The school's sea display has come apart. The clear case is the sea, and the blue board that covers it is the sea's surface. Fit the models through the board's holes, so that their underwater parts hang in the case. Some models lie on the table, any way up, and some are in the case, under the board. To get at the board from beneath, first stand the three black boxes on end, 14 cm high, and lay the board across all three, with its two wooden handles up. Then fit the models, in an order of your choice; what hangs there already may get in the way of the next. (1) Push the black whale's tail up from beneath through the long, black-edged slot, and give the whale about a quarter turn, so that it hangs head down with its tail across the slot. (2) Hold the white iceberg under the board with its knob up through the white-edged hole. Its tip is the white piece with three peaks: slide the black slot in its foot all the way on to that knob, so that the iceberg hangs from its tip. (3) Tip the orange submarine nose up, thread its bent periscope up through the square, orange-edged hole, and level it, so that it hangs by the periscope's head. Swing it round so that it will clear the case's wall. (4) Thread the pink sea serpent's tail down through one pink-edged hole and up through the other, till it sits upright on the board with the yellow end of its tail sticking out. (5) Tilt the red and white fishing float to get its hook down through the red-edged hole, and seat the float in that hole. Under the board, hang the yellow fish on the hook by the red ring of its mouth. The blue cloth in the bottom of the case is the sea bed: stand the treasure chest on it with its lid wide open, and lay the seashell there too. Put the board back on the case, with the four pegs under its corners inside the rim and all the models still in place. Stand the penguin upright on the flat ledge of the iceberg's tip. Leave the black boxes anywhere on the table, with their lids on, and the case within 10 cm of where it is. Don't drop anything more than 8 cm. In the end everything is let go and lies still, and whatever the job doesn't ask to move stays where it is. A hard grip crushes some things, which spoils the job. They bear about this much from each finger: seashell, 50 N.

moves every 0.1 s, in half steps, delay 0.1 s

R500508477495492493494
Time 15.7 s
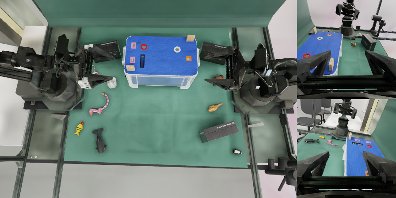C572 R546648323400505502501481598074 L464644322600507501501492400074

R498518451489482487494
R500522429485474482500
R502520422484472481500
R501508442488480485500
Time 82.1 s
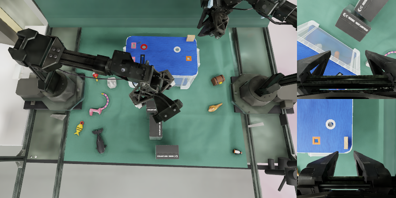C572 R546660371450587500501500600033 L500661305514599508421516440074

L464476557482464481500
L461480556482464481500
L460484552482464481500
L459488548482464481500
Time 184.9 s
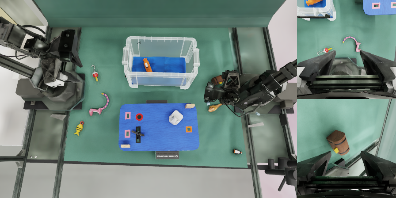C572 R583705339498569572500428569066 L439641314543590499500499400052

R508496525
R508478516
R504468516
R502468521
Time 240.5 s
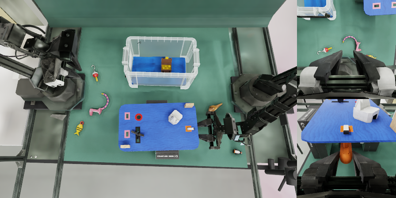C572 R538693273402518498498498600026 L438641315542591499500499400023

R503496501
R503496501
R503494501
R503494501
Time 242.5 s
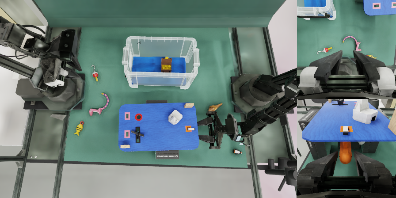C572 R540693274401516500500498600035 L438641315542591499500499400023

R515496483500530506500
R505500479500536506500
R502500478498540507500
R502500484500526504500
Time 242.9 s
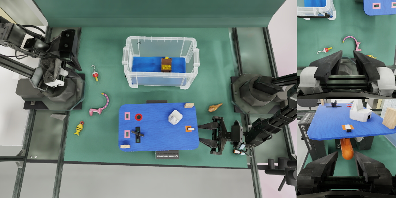C572 R543692271403512522522499598035 L438641315542591499500499400023

R502502484500524504500
R502502484500526506500
R502500482500526506500
R504500481502526506500
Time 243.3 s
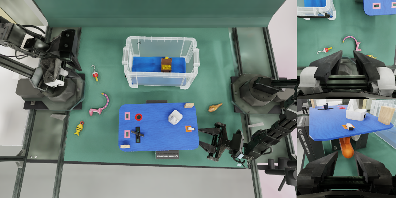C572 R543692269407509535535499594035 L438641315542591499500499400023

R503500480500526504500
R502500482500522504500
R502500489499512503500
R501500491
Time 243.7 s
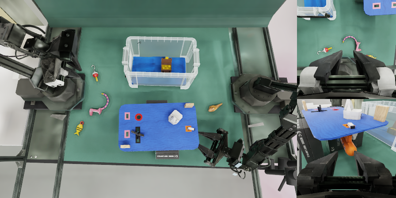C572 R543692268412507547547500588035 L438641315542591499500499400023

R499500492
R499500492
R500500494
R500498494
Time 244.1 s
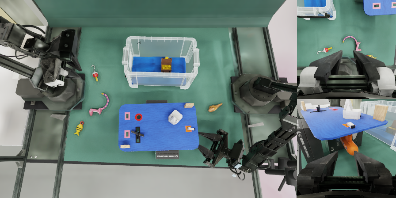C572 R543692267412507547547500588035 L438641315542591499500499400023

hold
hold
hold
hold
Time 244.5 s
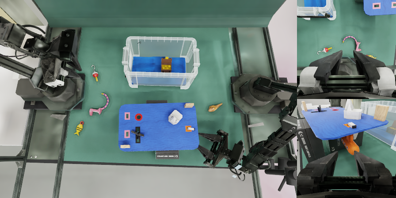C572 R543692267412507547547500588035 L438641315542591499500499400023

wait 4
R500500500500500500465
R500500500500500500465
R500500500500500500480
hold
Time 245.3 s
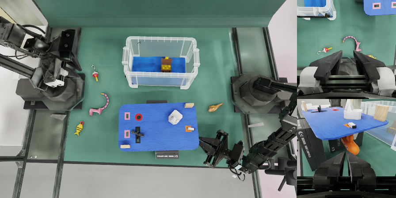C572 R543692267412507547547500588000 L438641315542591499500499400023

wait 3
R493504505
R487508510502498499500
R488508518
R492506529
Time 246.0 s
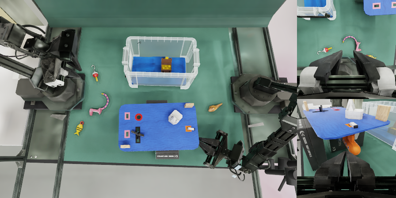C572 R542693267411506545546500589000 L438641315542591499500499400023

R498504535
R501502536
R498496535
R496494534
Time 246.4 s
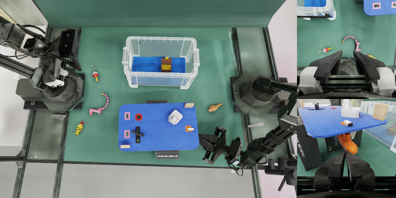C572 R543694271411506545545498589000 L438641315542591499500499400023

R491494533
R490494534
R486494531
R485494527
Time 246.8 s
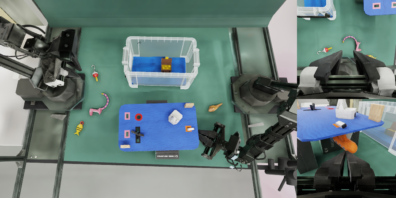C572 R541694275411506545545498589000 L438641315542591499500499400023

R486494525
R485494521
R485494521
R484496519
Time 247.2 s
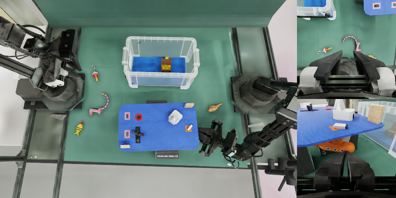C572 R539694278411506545545498589000 L438641315542591499500499400023

R489494517
R494494513
R497494510
R499496509
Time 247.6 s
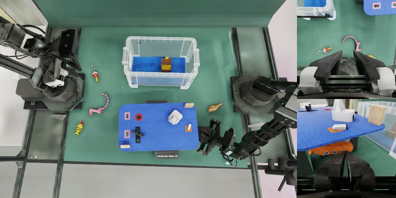C572 R538694278411506545545498589000 L438641315542591499500499400023

R500496511
R500496511
R499496509
R498498505
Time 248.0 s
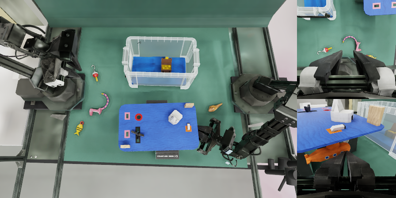C572 R538693279411507546546499589000 L438641315542591499500499400023

hold
hold
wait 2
R521498488 L508520505508508503500
R540498476 L515540511516516507500
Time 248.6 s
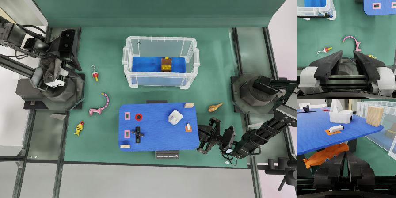C572 R539693279412507547547499588000 L439642315542591500497502400023

R555478476499500498500 L520560518522522513500
R560460483499502496500 L522572524524524518500
R552442506495504493500 L518568523522524517500
R542436525494506490500 L511560522518522514500
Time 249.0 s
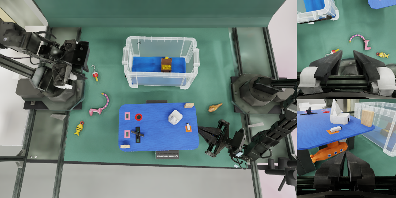C572 R547687277412509547547500588000 L443652318535594506483513402023

R534438532495506487500 L507552519516520513500
R527444541497512480500 L505556519517522515500
R523448549497516475500 L502562523517524517500
R515464539498514479500 L501548519511518513500
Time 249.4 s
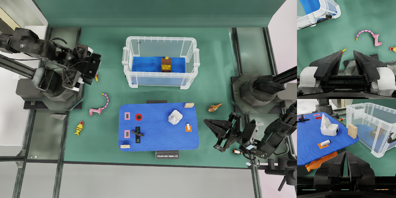C572 R552676284417520552553498585000 L444661321528595511467521408023

R512470542497514475500 L498552522512520515500
R512470547497516469500 L495560526515524518500
R512468547493516464500 L491570527517528521500
R510468541492514462500 L487570528515530522500
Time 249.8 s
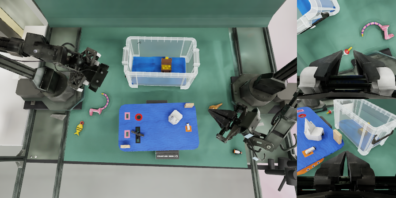C572 R555670294428535560560488579000 L444671324520597516451524416023

R509468533487510462500 L483568528513532523500
R509470529486506463500 L480568527511532524500
R509468524482502464500 L476566526509532524500
R510464520479498463500 L472566528509532524500
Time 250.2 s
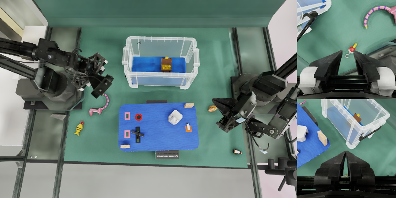C572 R558665301442556560560479577000 L442682329510597520431521431023

R510460515478492466500 L467564526508532525500
R511456511475488469500 L466562524508532525500
R511452506475484473500 L462562523506530526500
R510446505474480476500 L459558522503532525500
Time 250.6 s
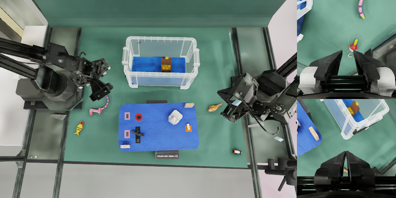C572 R562657306454576546548478585000 L437694334499597524414511451023

R511440500472474483500 L457554521501530525500
R513438499472472487500 L453550518500528523500
R516434496474468493500 L466532511499516515500
R516432496475466497500 L481516505498506507500
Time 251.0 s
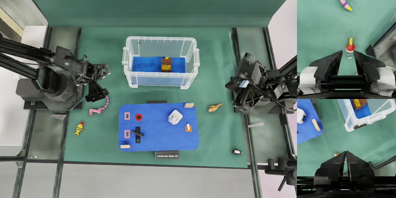C572 R566647308456586525530488595000 L432701336492597525407502464023

R516432498477464502500 L488506502
R517434500481464505500 L487504501
R507454495487476505500 L487504501
R507470502491476504500 L489502500
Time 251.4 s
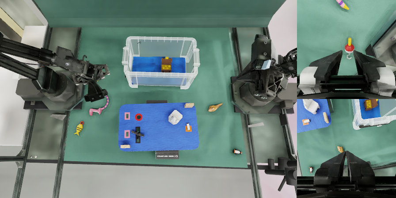C572 R571638310452587509515498599000 L431701336492597525406501465023

R509480507494472500500 L492502501
R503484507496480500500 L496500500
R493498503499490496500
R489510498500492494500
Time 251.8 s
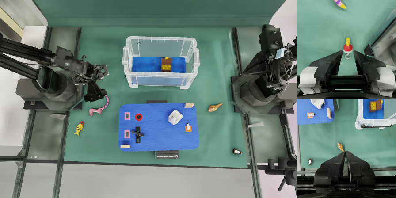C572 R574637312452588500502501600000 L431702337491596525406500465023

R485514501500496494500
R485518501502498493500
R485518499502496493500
R487518499502494493500
